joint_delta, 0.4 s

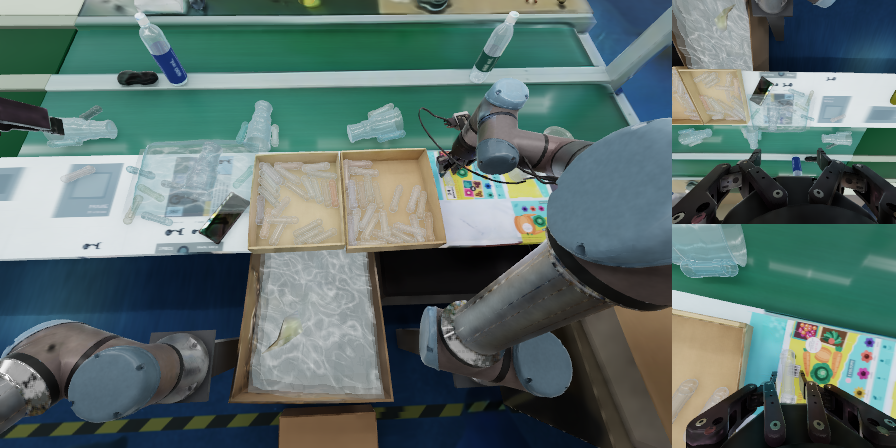R joints 75 -73 118 -136 -90 154, 518 -388 29, 0 0 -100, 20 -98 0, 37. L joints 72 -126 111 -102 -81 -16, 374 442 423, 48 0 -88, 0 100 0, 88. Camera 77 0 755, 36 -3 -93, -4 -100 2

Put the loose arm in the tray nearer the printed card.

R501513507480499499463 L500500500500500500501
